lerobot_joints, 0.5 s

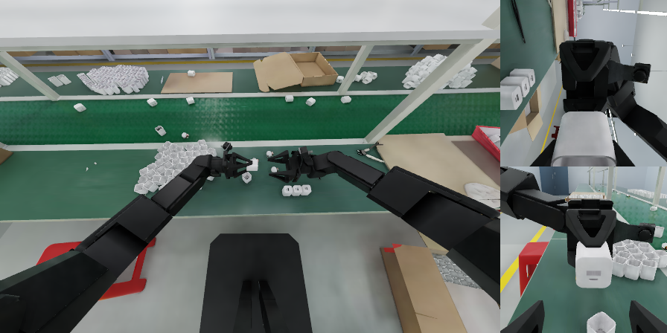R joints -31 34 57 -74 -21 53 -32, 473 -53 156, -1 100 -1, 100 1 0, 59. L joints 16 -24 -38 79 120 -11 -61, 480 28 157, 1 -100 0, 1 0 100, 34. Torso joints 40. Base. Camera 216 24 602, 50 0 -86, 0 -100 -1
{"right_j1.pos": -31.0, "right_j2.pos": 34.4, "right_j3.pos": 57.0, "right_j4.pos": -74.0, "right_j5.pos": -20.5, "right_j6.pos": 53.5, "right_j7.pos": -31.7, "right_grip.pos": 59, "left_j1.pos": 16.3, "left_j2.pos": -24.3, "left_j3.pos": -38.4, "left_j4.pos": 78.8, "left_j5.pos": 119.9, "left_j6.pos": -10.8, "left_j7.pos": -60.7, "left_grip.pos": 34, "t1.pos": 40.0, "forward.pos": 0.0, "left.pos": 0.0, "turn_left.pos": 0.0}

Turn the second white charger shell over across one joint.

{"right_j1.pos": -31.0, "right_j2.pos": 34.0, "right_j3.pos": 56.9, "right_j4.pos": -73.4, "right_j5.pos": -20.5, "right_j6.pos": 53.7, "right_j7.pos": -31.7, "right_grip.pos": 60, "left_j1.pos": 16.3, "left_j2.pos": -23.9, "left_j3.pos": -38.4, "left_j4.pos": 78.6, "left_j5.pos": 119.5, "left_j6.pos": -10.8, "left_j7.pos": -61.0, "left_grip.pos": 28, "t1.pos": 40.0, "forward.pos": 0.0, "left.pos": 0.0, "turn_left.pos": 0.0}
